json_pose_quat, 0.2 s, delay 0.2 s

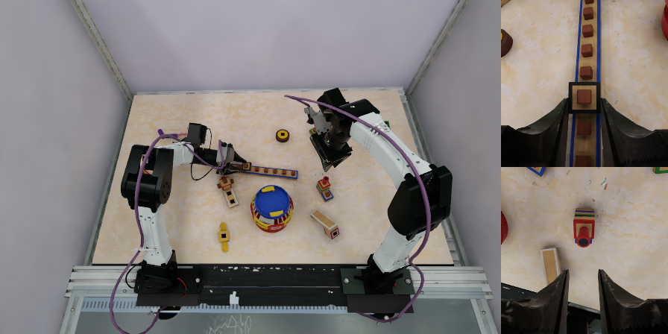R 313 -181 153, 17 11 -98, 44 -90 -2, 30. L 374 90 47, -3 -96 -27, -97 9 -24, 31. Camera -157 25 959, 50 4 -87, 1 -100 -4
{"right": {"position": [0.313, -0.181, 0.153], "rotation": [0.033, -0.970, -0.221, -0.096], "gripper": 0.030}, "left": {"position": [0.374, 0.090, 0.047], "rotation": [0.379, 0.480, -0.635, 0.472], "gripper": 0.031}}

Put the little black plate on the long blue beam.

{"left": {"position": [0.373, 0.087, 0.044], "rotation": [0.377, 0.486, -0.637, 0.465], "gripper": 0.018}}
